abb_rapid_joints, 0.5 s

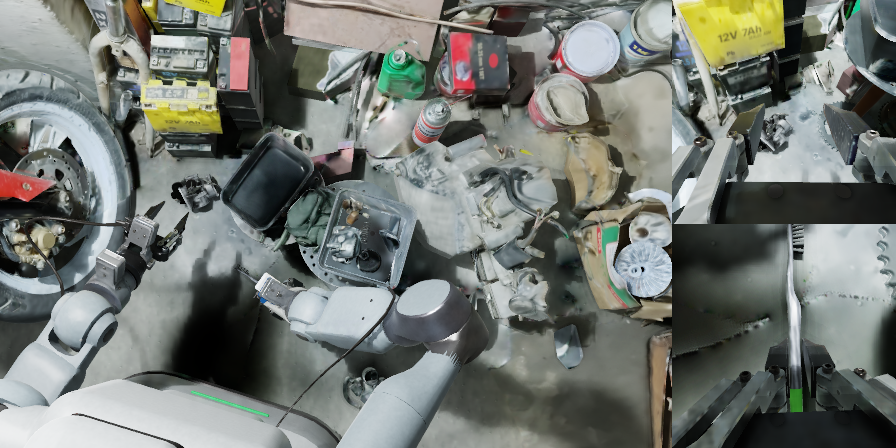R joints 0 72 -110 85 75 -11 14, 275 -4 11, 8 35 -93, 97 -25 -1, 13. L joints 102 -69 -28 -128 -20 33 -7, 367 209 278, 79 -12 -61, -14 -99 2, 51. Camera 256 -147 1624, 13 3 -99, 29 -96 0
T_ROB_R: MoveAbsJ [-0.1,72.4,-110.2,84.5,74.7,-11.0,14.1], vmax, fine, tool0;
T_ROB_R: g_MoveTo 12.8;
T_ROB_L: MoveAbsJ [102.3,-69.0,-28.4,-128.2,-19.6,32.9,-7.0], vmax, fine, tool0;
T_ROB_L: g_MoveTo 51.1;

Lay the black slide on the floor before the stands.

T_ROB_R: MoveAbsJ [0.8,71.8,-110.0,86.1,74.8,-11.4,14.4], vmax, fine, tool0;
T_ROB_R: g_MoveTo 32.8;
T_ROB_L: g_MoveTo 49.8;
